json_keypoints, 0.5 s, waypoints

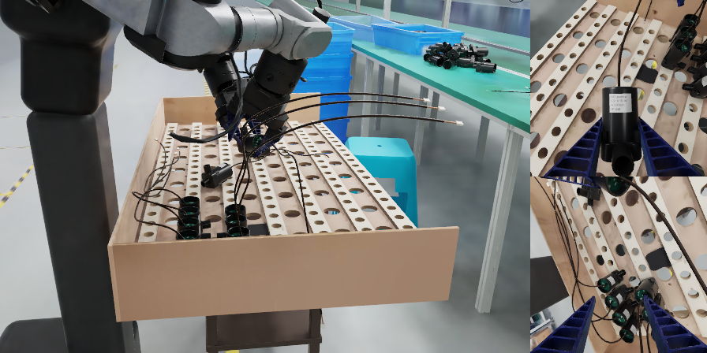R 318 -111 216, -33 35 -88, 80 -39 -46, 64. L 350 74 164, 33 -64 -69, -89 -46 -1, 46. Camera 240 -1157 558, 11 92 -37, 99 -12 0
{"right": {"points": [358.2, -152.7, 320.8, 284.7, -94.1, 235.1, 351.8, -127.3, 196.4]}, "left": {"points": [309.7, 150.3, 246.8, 320.7, 58.8, 163.3, 379.1, 88.7, 164.0]}}

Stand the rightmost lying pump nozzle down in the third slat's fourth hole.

{"right": {"points": [392.6, -146.9, 355.7, 328.5, -45.4, 313.3, 362.5, -87.5, 247.1]}, "left": {"points": [274.0, 115.1, 283.1, 313.6, 18.3, 223.4, 331.3, 27.6, 223.4]}}
